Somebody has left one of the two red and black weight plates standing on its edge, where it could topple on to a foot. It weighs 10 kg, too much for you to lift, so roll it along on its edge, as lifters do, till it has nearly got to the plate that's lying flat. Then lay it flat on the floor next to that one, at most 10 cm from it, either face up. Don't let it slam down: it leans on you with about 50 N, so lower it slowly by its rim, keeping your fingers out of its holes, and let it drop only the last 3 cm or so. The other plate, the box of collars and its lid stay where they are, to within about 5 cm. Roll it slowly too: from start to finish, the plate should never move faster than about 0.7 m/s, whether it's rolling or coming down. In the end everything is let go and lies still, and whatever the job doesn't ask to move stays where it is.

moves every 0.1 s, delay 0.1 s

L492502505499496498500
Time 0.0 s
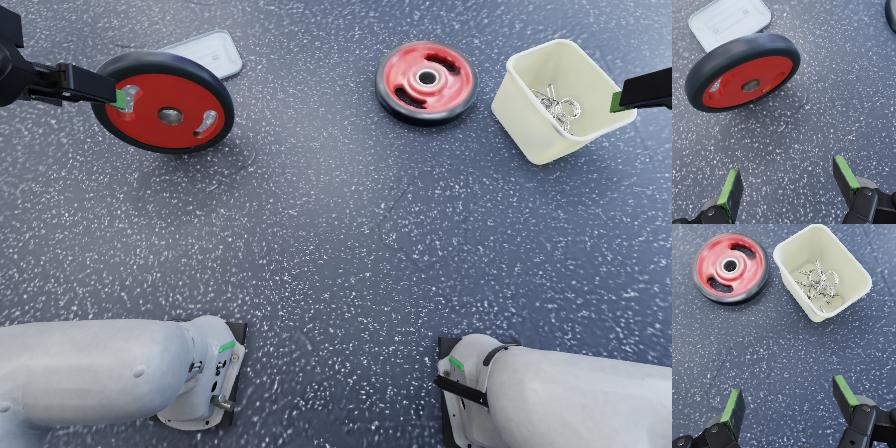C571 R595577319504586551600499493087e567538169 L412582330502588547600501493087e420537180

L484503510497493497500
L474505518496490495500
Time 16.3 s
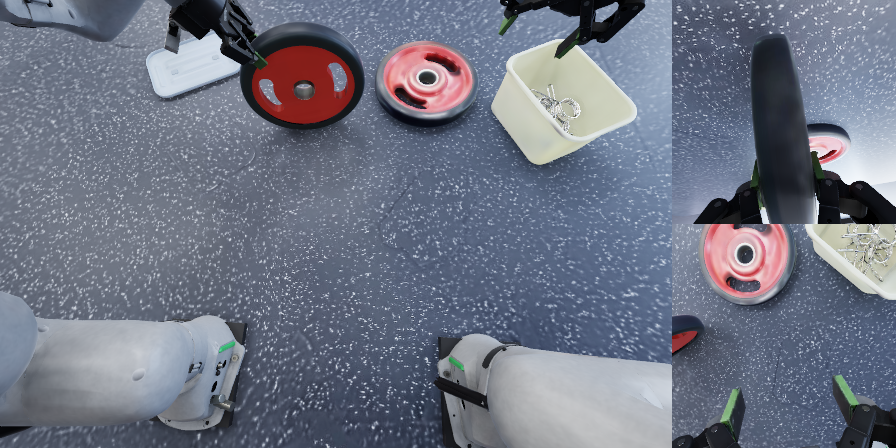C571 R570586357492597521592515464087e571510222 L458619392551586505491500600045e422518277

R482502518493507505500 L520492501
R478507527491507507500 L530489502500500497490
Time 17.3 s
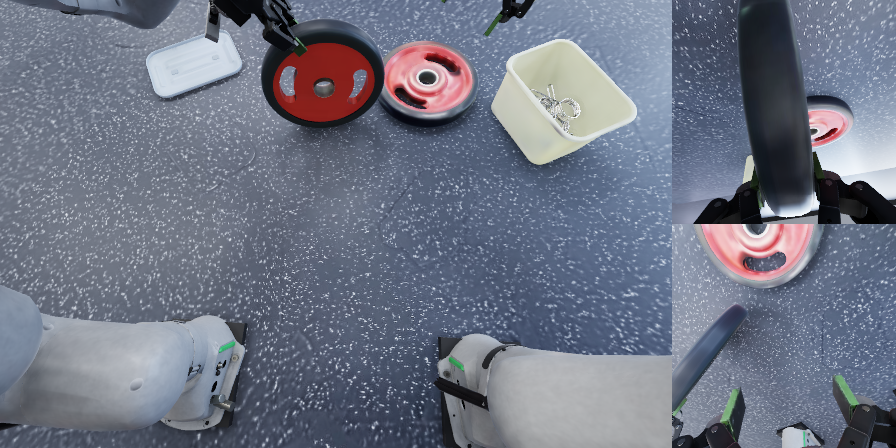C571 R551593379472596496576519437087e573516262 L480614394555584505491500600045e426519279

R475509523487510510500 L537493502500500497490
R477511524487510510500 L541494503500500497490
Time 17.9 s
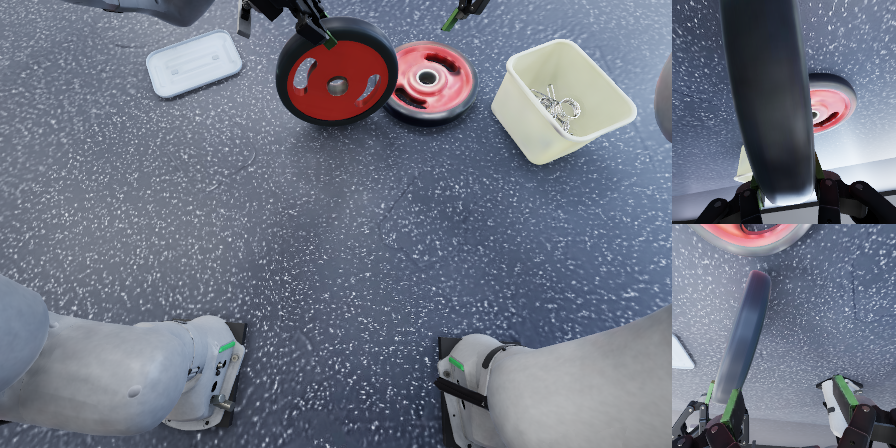C571 R537599390451585479556512418087e574530284 L496612396558581506491499600045e429521282

R481508511488510510500 L504499498
R481506510488511510500 L501498497
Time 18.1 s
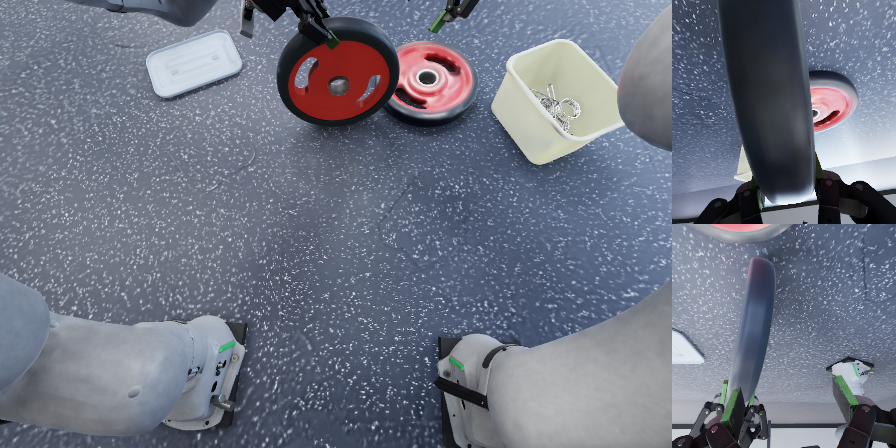C571 R533602392443579476548508413087e575535290 L497612396558581506491499600045e430521282

R481507508487511509500 L498498497499500500540
R482508507487510509500 L497498497499500500540
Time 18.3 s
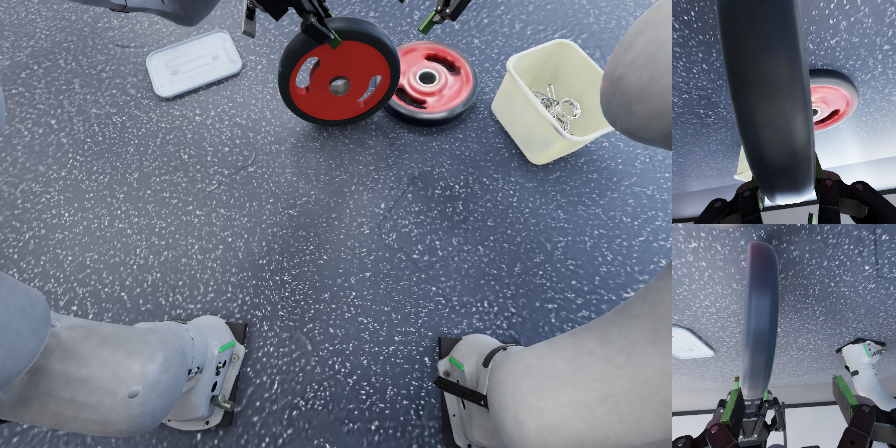C571 R529603394436572474540502409087e576539293 L498612396559581506491499600045e430521282

R483508506488510510500 L495498496498501497540
R483507505488510510500 L495499497497501495534
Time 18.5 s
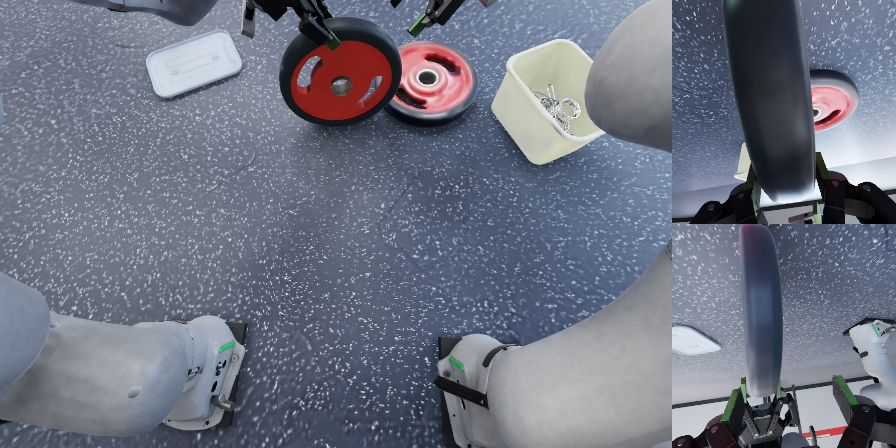C571 R526605395429565472533496406087e577542296 L497611395559581505491500600058e429521282

R484507503487510509500 L494502498495502490524
R483508502487510509500 L494502499494502487515
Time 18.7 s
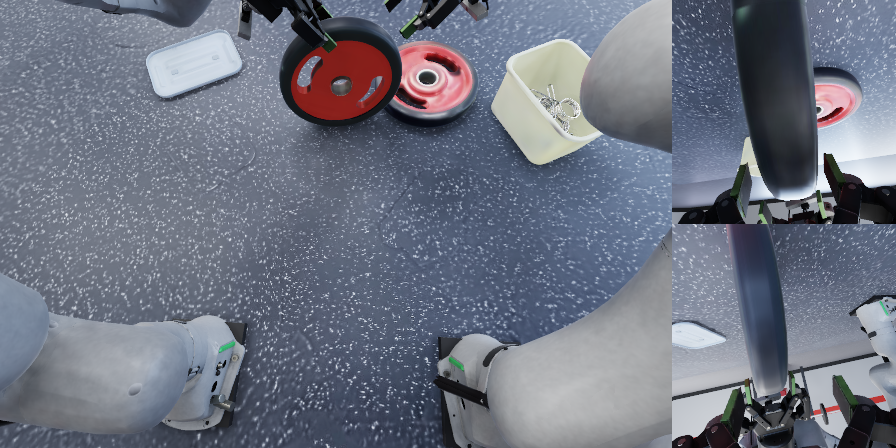C571 R523607396423557472527489404087e578545298 L496611395563578502492503600078e428522283

R481510501491508507500 L493503500494502486505
R481511500495506505500 L494503500495502487500
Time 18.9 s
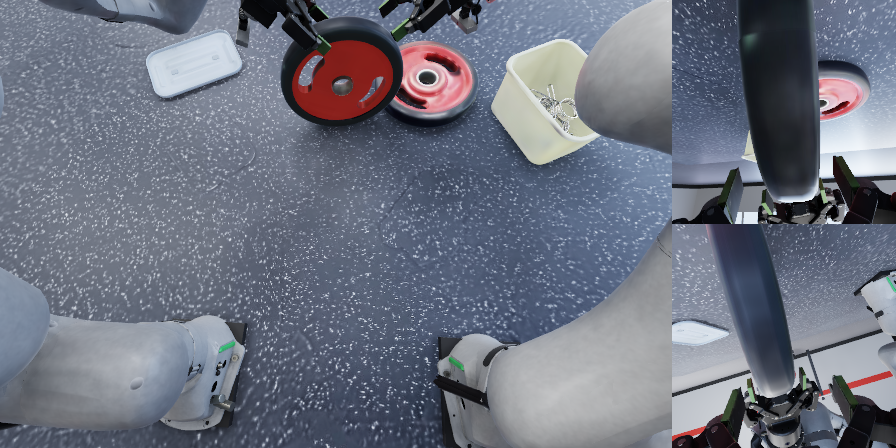C571 R519609396418550473521482404087e578546299 L494612394570571498494509599088e426523285

R485507500497503502500 L499502500497501492500
R488505499 L499503501497501494500
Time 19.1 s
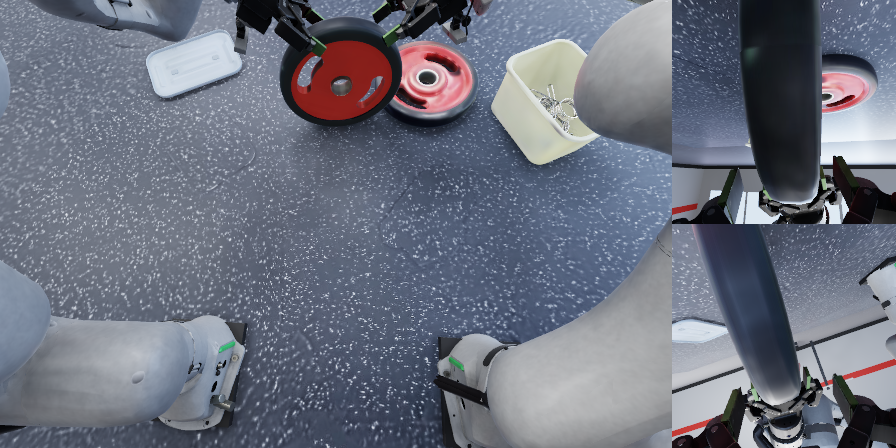C571 R515611396416547474518480404087e578547299 L493613394575566495496513599087e425524288

R490504499 L500502500497501494500
R488507499 L498503500497501493500
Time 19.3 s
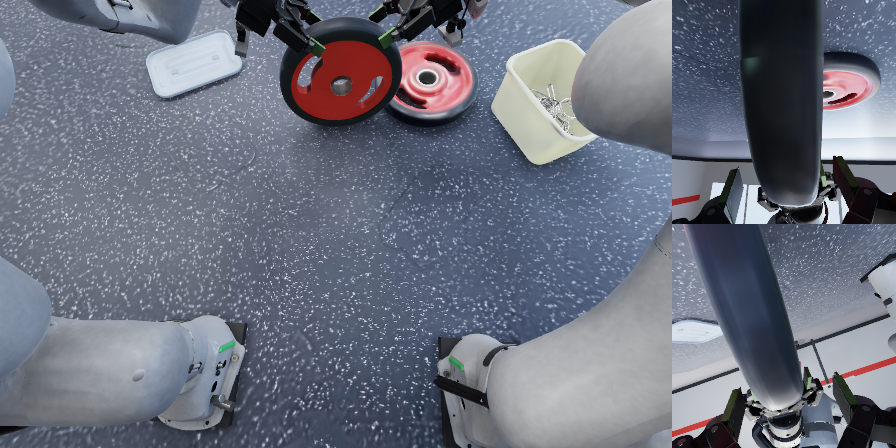C571 R513612396415546474518479404087e577547299 L493613394578563493497515599087e424525289

R490507500 L498504501497500494500
R494504500 L501501500498500496500
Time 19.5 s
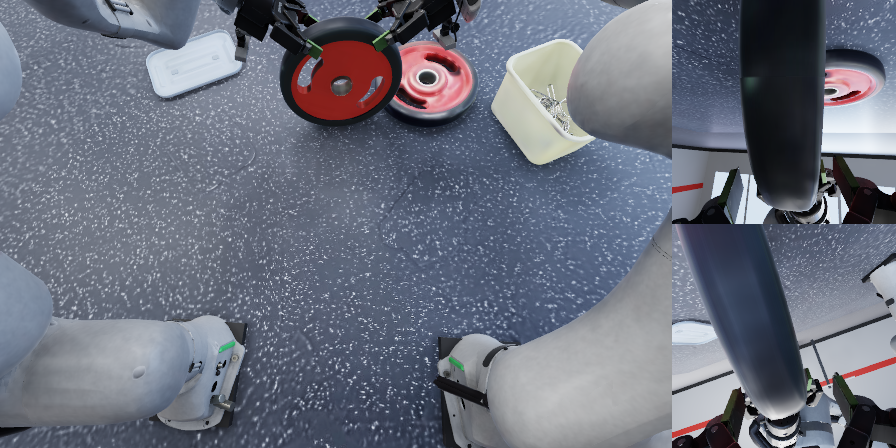C571 R511613396415546474518479404087e576547299 L492614394580559492498517598087e423526291

R494502500 L501501501498500496500
R493503499 L499502501498500496500
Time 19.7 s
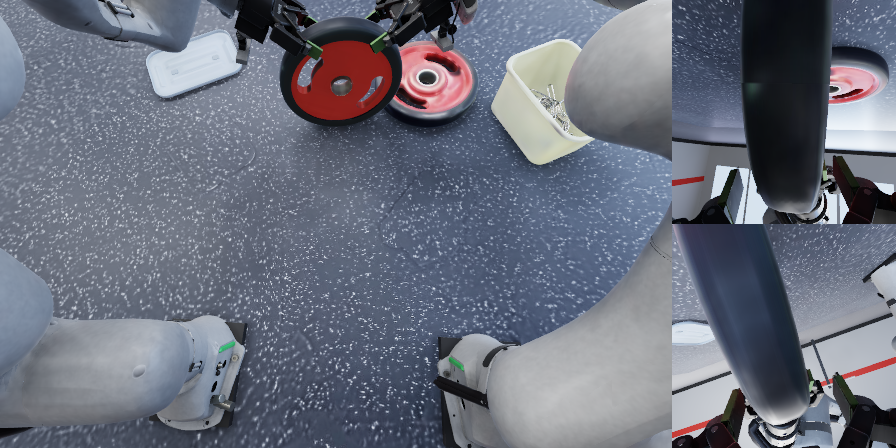C571 R510614396415546474518479404087e576547299 L492615394582557491498519598087e422527292

R492504499 L499503501498501496500
R493504499 L500502501499500497500
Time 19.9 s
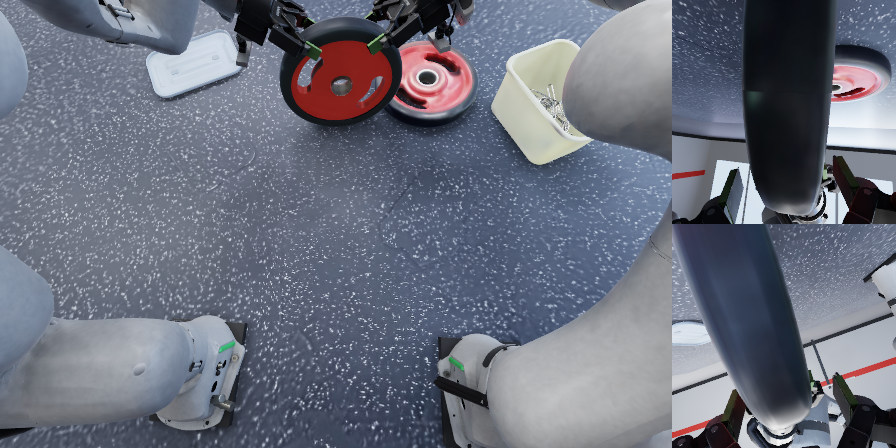C571 R508615395415546474518479404087e576547299 L491615394583554490499520598087e422528293

R496502500
hold
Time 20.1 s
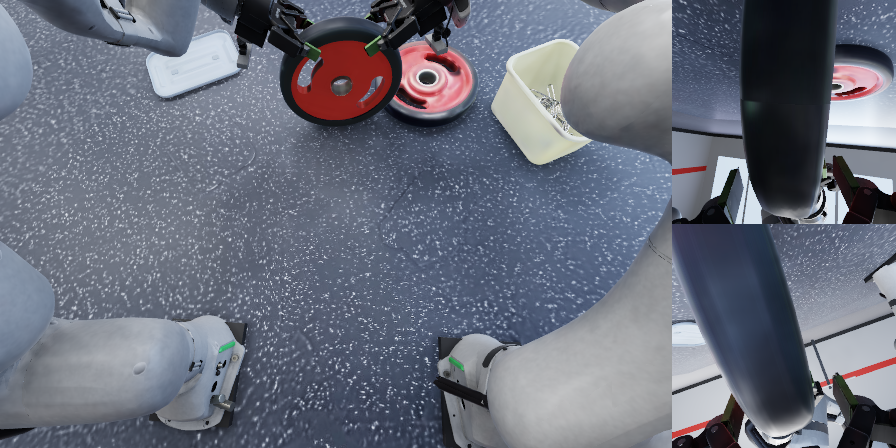C571 R507616395415546474518479404087e575547299 L491616394584553489499521598087e421529293

hold
hold
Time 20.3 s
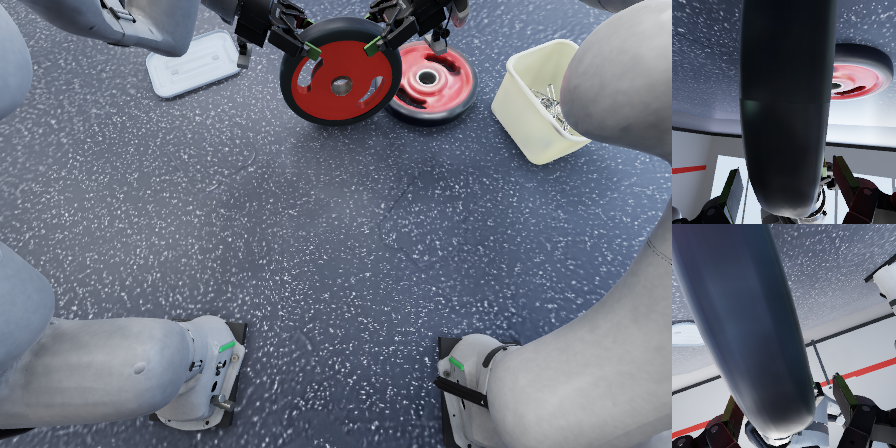C571 R507616395415546474518479404087e575547300 L491615394584553490499521598087e421529293

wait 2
R498502500495497499500 L501503499493502500500
R496504499489494497500 L501506498487504500500
R495506501486491496500 L500508500485506501500
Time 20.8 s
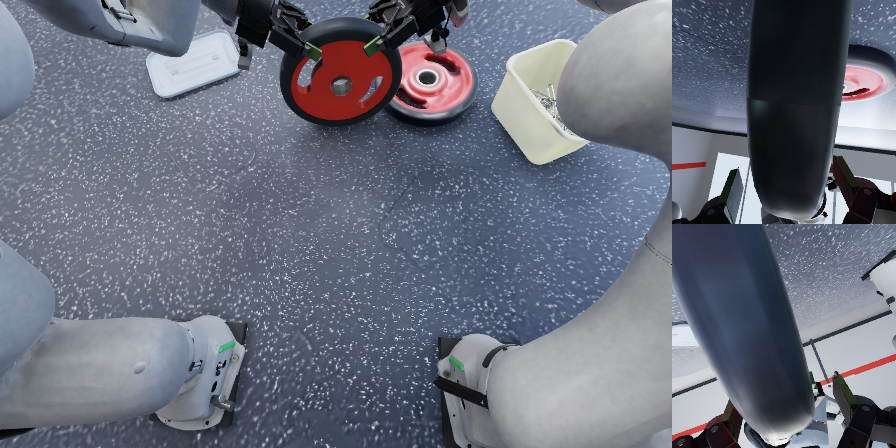C571 R507616394416545470520474406087e575550301 L492616393584552485500527596087e421530295

R495506503487491496500 L499507502485505501500
R498502502493495497460 L500502500491503501460
